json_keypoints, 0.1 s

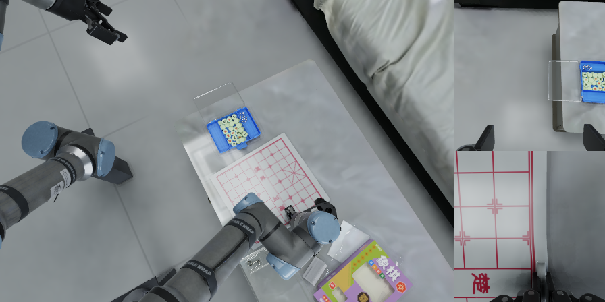R 589 -294 15, 0 0 -100, 5 -100 0, 9. L 370 371 423, 48 1 -88, 3 -100 1, 88. Camera 393 -162 984, 11 21 -97, 88 -47 0
{"right": {"points": [588.9, -294.9, 134.5, 588.6, -280.2, 14.6, 590.2, -308.8, 14.5]}, "left": {"points": [312.5, 370.3, 528.0, 371.7, 317.6, 423.0, 368.6, 425.2, 422.5]}}

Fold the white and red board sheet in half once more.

{"right": {"points": [588.9, -293.5, 156.3, 588.8, -283.0, 36.4, 589.9, -303.1, 36.3]}}
